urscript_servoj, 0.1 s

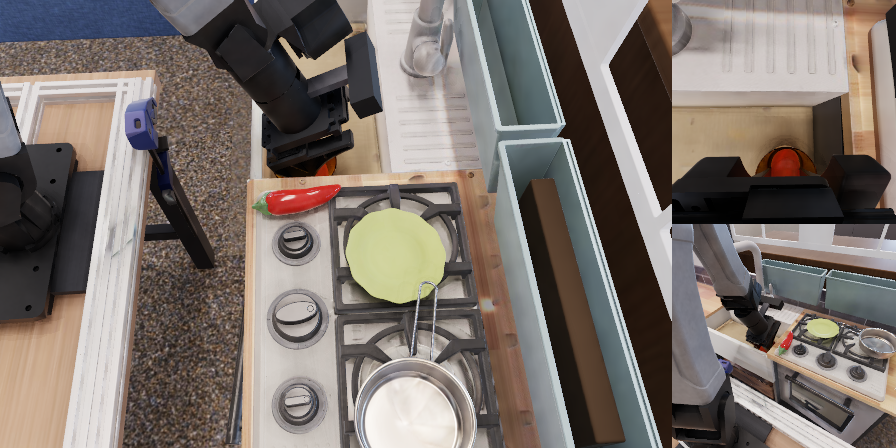R joints 25 106 40 -2 13 22, 281 106 -73, 42 -6 -91, -1 -100 6, 36. Camera 299 -272 506, 3 45 -89, 100 -7 0
servoj([0.4342, 1.8571, 0.7017, -0.0418, 0.2297, 0.3893])
rq_move(130)

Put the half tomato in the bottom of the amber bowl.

servoj([0.4332, 1.8549, 0.6979, -0.0403, 0.2296, 0.3882])
rq_move(91)
